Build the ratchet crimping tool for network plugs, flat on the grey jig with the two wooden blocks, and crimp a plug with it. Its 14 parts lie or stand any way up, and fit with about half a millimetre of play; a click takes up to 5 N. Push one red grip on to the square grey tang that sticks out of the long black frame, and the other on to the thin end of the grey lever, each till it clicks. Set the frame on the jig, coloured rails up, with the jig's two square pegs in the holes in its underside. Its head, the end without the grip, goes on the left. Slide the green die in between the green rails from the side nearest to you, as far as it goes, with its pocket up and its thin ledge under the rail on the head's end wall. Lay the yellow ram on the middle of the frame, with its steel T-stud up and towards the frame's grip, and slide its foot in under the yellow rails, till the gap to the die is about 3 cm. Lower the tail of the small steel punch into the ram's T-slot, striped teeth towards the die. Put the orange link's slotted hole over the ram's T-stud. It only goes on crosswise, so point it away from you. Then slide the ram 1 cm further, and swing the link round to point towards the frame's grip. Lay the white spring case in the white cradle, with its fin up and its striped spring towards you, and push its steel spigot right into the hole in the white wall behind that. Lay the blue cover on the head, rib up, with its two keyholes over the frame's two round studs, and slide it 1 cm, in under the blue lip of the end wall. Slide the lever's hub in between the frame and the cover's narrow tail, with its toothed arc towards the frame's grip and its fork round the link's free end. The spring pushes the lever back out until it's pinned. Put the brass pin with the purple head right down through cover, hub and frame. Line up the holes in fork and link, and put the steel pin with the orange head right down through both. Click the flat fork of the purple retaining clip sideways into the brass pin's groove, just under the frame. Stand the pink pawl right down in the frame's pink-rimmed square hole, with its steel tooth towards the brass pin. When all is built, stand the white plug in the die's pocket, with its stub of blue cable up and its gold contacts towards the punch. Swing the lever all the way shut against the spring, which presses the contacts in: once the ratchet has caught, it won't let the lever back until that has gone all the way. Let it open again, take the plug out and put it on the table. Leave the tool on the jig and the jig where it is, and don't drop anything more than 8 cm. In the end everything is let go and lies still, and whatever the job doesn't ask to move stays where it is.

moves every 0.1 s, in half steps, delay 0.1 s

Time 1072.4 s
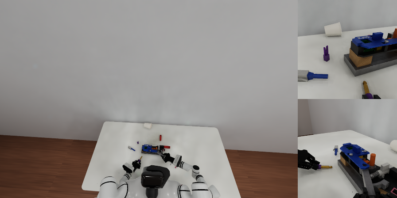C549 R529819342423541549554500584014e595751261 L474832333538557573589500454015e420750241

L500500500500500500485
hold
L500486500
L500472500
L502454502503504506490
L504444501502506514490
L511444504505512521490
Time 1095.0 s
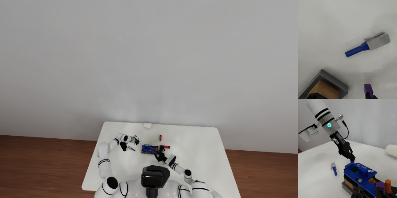C549 R512804343431541559569515570025e599748255 L470819376543587524445504583004e418719317

R441468522489500510505 L530450475479488493497
R450470518493500507500 L531458479481490493497
R460474516495500505500 L531456477479490493497
R460476514493500505500 L534450470472488492497
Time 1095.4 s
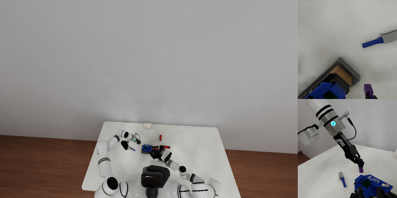C549 R502800345429541557569525568029e602745269 L476811371545588514438519576004e419714320

R470480513 L529458479481492493497
R485488508 L529460479481490495497
R498498502 L532456471475488496497
L533458479481490495497
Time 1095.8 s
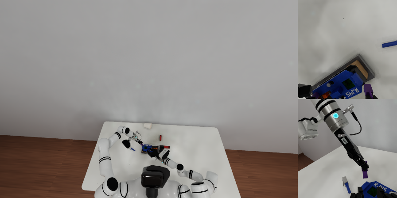C549 R498797347428541556568527568029e602744277 L482802366548588503434534567004e422710322

L525468482483492497497
L521472480484494499497
L524472484486494498497
L520478485488496498497
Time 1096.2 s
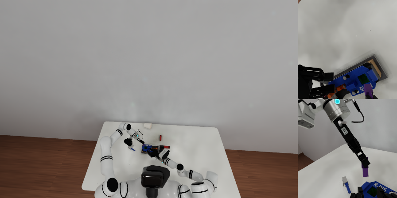C549 R498797347428541556568527568029e602744277 L486796362549587496431542559004e425707324

L513486490492496499497
L511490492494496499497
L511488492494498499497
L511488492494498499497
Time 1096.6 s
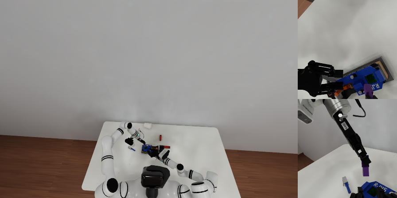C549 R498797347428541556568527568029e602744277 L488793360550586493429545554004e428706325

L513488492494498499497
L511490490494498499497
L511490492494498499497
L507494495
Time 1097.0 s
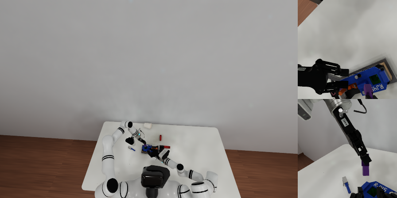C549 R498797347428541556568527568029e602744277 L489791359550586490429547552004e429706326

L506496497
L504498497
L504498497
hold
R486494514
R476488528
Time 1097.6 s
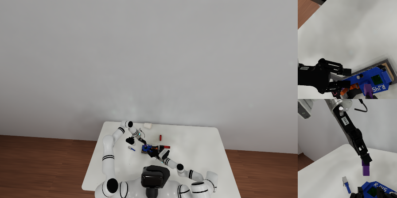C549 R497796348428541556568527568029e601743279 L490791359550586490429548551004e430706326

R480488525
R481496519
R480504517
R480502517
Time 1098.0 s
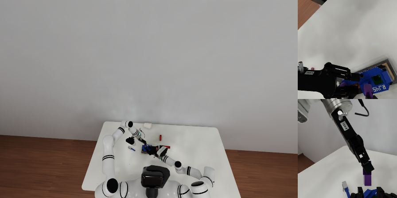C549 R493796352428541556568527568029e599743284 L490791359550586490429548551004e430706326

R484502515
R488504512
R489506508
R489506506
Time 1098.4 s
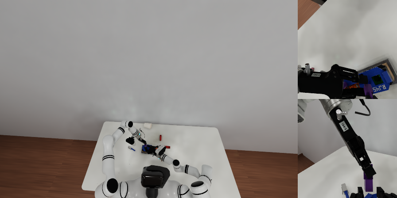C549 R491797354428541556568527568029e597743287 L490791359550586490429548551004e430706326

R487506508
R489504508
R492502503502498502495
R494500501502498502495
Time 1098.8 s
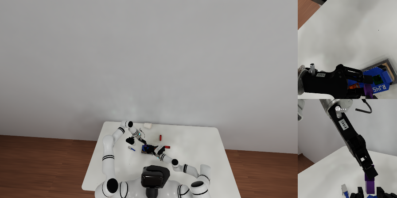C549 R489797356427540556567527569028e595744287 L490791359550586490429548551004e430706326

R498506498500500500491
R498502500500500498494
R500502500500500498495
hold
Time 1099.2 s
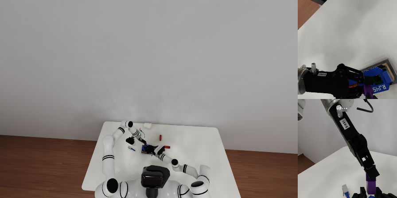C549 R489797355427540555567527569019e594745287 L490791359550586490429548551004e430706326

R500500502500500500480
R500502502500500500481
R500500500500500500487
R500500500500500500487
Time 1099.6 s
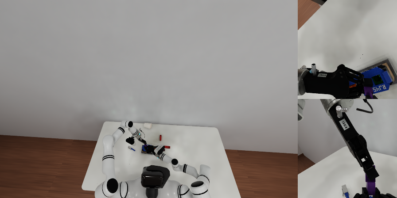C549 R489797356427540556567527569013e594744287 L490791359550586490429548551004e430706326

R500500500500500500487
hold
L500502500500500500514
L500502500500500500511
L500500500500500500508
hold
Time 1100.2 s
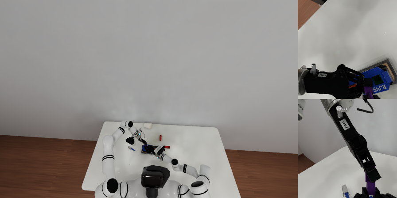C549 R489797356427540555567527569013e594745287 L490791359550586490429548551014e429705326

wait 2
L494492501
L488484502
L483470505
L479462505
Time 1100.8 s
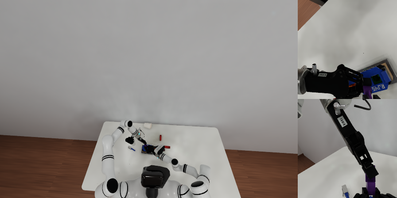C549 R489797356427540556567527569013e594745287 L488788359550586489429548551014e428704326

L477458506
L475458506
L485474504
L494490503
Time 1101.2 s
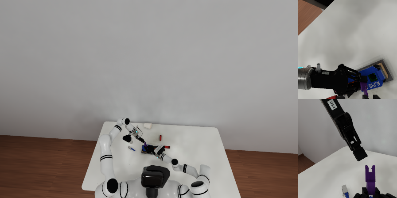C549 R489797356427540556567527569013e594745287 L484781360550586490429548551014e426701325

hold
hold
R491500491493494509490 L503504495507510491500
R483498482487488518490 L507510493516520483500
R479504471479482522490 L503516491517522481500
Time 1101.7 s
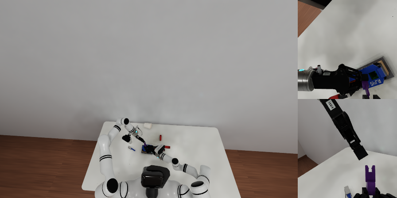C549 R487797355423538551563534570013e594745286 L486781359555583490436549560014e423702324

R476504465475480522490 L503516493519522479500
R478506465471478519490 L505518493519520479500
R478506463470478515490 L505518491519520479500
R483506466471478509490 L507518491521520478500
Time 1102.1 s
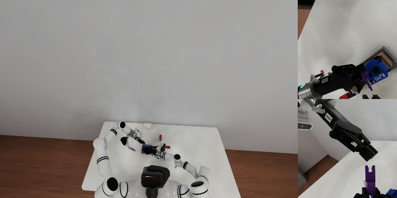C549 R483798348412535531546555569013e591745288 L487784359565575492456547577014e416708320

R486510466468478505490 L508518489521520478500
R491512467467478499490 L508518489523520478500
R491514467467480495490 L508518489523518478500
R495514470470482489490 L508520489523516480500
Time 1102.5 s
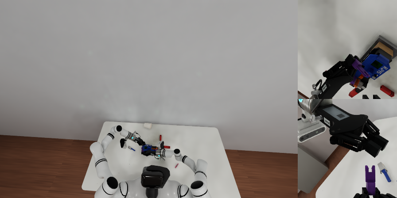C549 R481801340408539509537572559013e588740298 L489787357575566494476537590014e411716315

R497518470470484487490 L508518489523516480500
R502518473471488482490 L510518488525516478500
R504522475472490478490 L510518488525514478500
R506520477476492474490 L510520486523514480500
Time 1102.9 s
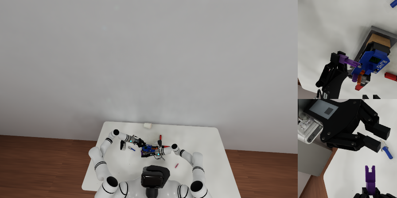C549 R482806333414550491542580544013e583733308 L490790356584555496492519598014e410724309

R509524482475496472490 L510518486525514480500
R510522484479498471490 L510516488522510482500
R512524486481502469490 L508514489518508485500
R512522488485504468490 L507510491516506487500
